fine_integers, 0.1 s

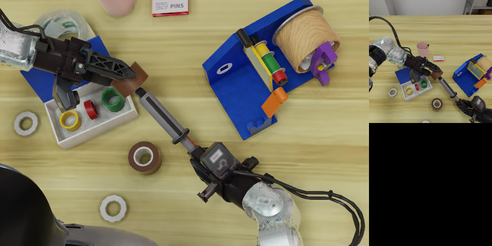R 202 -98 57, 55 68 -48, -75 66 6, 20. L 304 13 146, -9 -84 -53, -17 -52 84, 52. Camera 1 -204 877, 30 15 -94, 6 -99 -14
20241,-9842,5673,-8441,19530,5805,1983,30358,1280,14573,21218,-2341,102,5170

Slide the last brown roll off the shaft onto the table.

20265,-9863,5671,-8430,19532,5787,0,30776,1932,14910,21238,-2341,72,4615
